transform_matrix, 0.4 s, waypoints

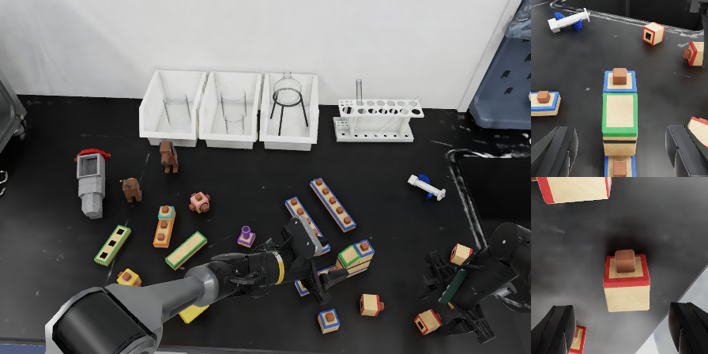R 287 -279 58, -9 28 -96, -92 -39 -3, 55. L 367 -86 96, 40 -83 -39, -90 -43 0, 55. Camera -1 24 766, 65 3 -76, 5 -100 0
right matrix: 0.381 -0.920 -0.091 0.287 -0.878 -0.391 0.275 -0.279 -0.289 -0.025 -0.957 0.058; gripper: 0.055
left matrix: 0.165 -0.903 0.397 0.367 -0.354 -0.430 -0.831 -0.086 0.921 -0.003 -0.390 0.096; gripper: 0.055

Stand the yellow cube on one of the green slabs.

right matrix: 0.383 -0.920 -0.085 0.288 -0.880 -0.391 0.269 -0.282 -0.280 -0.028 -0.960 0.062; gripper: 0.056
left matrix: 0.166 -0.903 0.396 0.366 -0.366 -0.429 -0.826 -0.081 0.916 -0.008 -0.402 0.091
